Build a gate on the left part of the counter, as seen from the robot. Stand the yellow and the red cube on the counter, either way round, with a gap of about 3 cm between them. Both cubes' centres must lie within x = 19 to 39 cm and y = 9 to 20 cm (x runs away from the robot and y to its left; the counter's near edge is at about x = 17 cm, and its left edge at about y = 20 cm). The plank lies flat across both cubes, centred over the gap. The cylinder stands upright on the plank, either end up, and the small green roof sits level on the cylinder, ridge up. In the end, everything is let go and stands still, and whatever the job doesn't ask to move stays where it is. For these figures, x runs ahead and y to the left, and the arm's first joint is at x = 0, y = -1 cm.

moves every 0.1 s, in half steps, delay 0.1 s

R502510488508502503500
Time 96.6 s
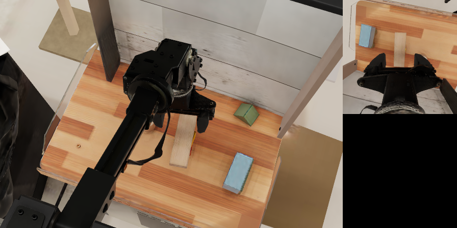C569 R501662308505599485401508515056

R504522476513502505500
R506512483510502501500
R506512494510502501500
R506520500513502500500
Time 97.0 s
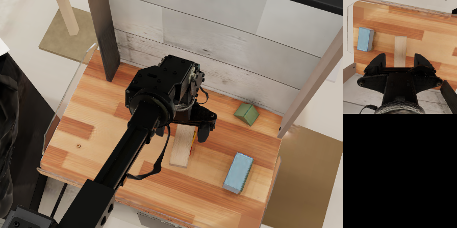C569 R501665306504600491401505516056

R506522496510502501500
R505516498508502501500
R504512499506502500500
R504510501506502500500
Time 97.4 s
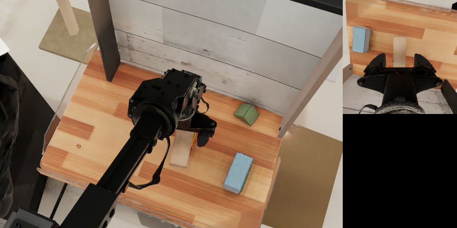C569 R501670305502600495402503518056

R506512502508502501500
R506514500508500501500
R506512500506500500500
R504506499
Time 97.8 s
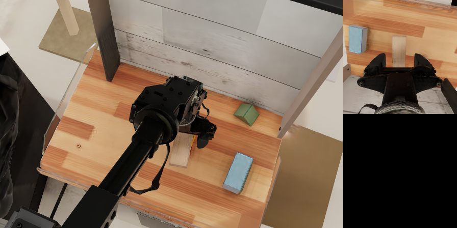C569 R501672305501600499402501518056

R504502499
R504502501
R506500502
R506500502
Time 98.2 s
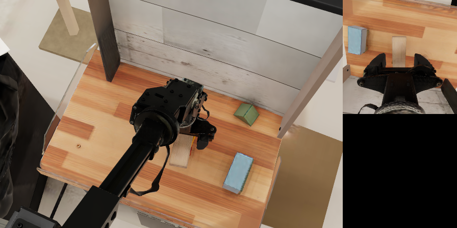C569 R501672305501600500402501518056

hold
hold
hold
hold
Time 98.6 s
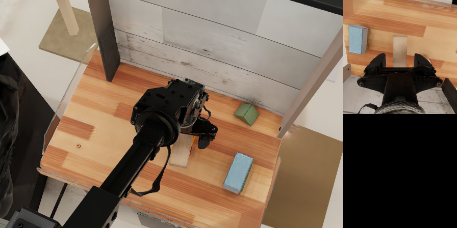C569 R502672305501600500402501518056

R500514500
R501522503497500501500
R500524500
R500522500
R500520500
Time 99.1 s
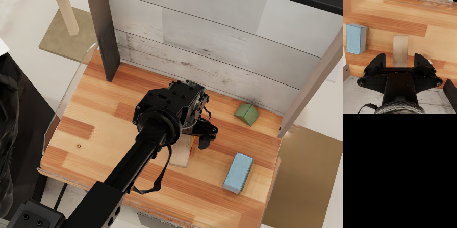C569 R502675306501600501402501518056

R498520499
R498520499
R499514502
R500512500
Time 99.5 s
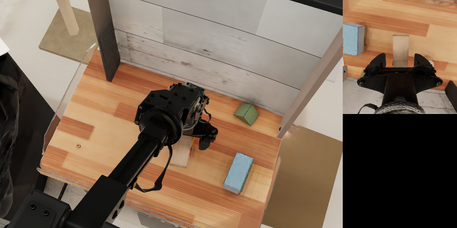C569 R502678306501600500402501518056

R500512500
R497508501
R498506499
R498504499
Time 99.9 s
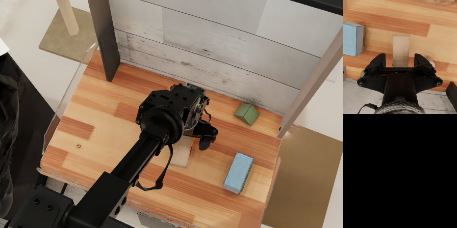C569 R502679306501600500402501518056

R498504499
R498504499
hold
hold
R498500499500500500460
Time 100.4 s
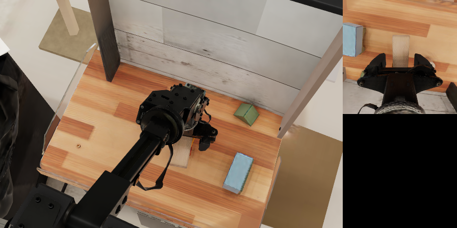C569 R502679306501600500402501518056

R500500500500500500460
R500500500500500500460
R500500500500498500472
R500500500500500500473
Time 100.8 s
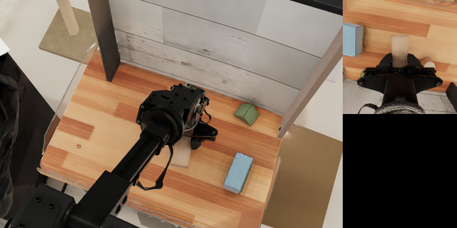C569 R502679306501600500402501518029

R498500499500500500473
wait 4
R502476505503500499490
R505452510505500498490
R477452500506508496490
R445460487505516498490
R457474489503508499490
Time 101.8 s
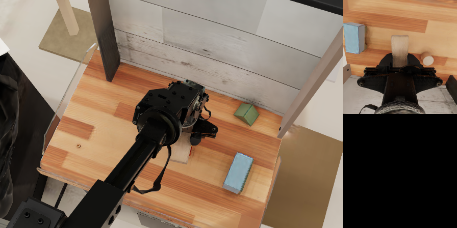C569 R499673307503600505404501527029

R453498484497502501490
R443514476495508502490
R431520474495508502490
R457508489
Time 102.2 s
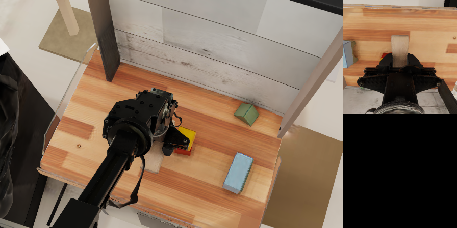C569 R488676301500600500406500533029

R470520496500502500490
R470540494500510500490
R467546486497508501490
R478532490
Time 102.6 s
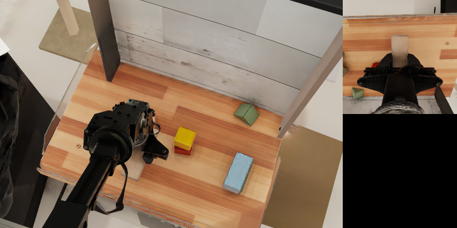C569 R483682300500600501407500537029

R489528496498506499490
R493532502500510500490
R494532498497508501490
R495524496497506501490
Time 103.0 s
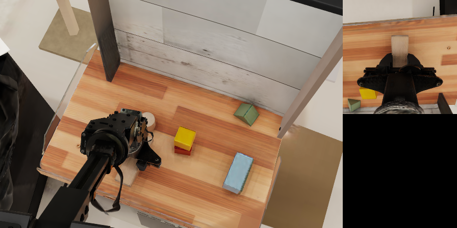C569 R481688300500600500409500542029

R496518499
R497516501
R497516501
R496516499498502499490
